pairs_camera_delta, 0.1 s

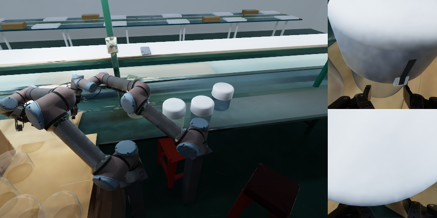R -679 55 1355, -25 93 26, -58 -36 73, 61. L -812 113 1258, 54 47 70, 58 38 -72, 60. Camera 969, 0 -79 -61

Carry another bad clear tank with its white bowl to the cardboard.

R: position x=-3 y=+3 z=-1 rotation rx=-0.1 ry=-0.3 rz=+0.1 grip=-1 | L: position x=+1 y=+0 z=+2 rotation rx=+0.2 ry=+0.2 rz=-0.3 grip=+1
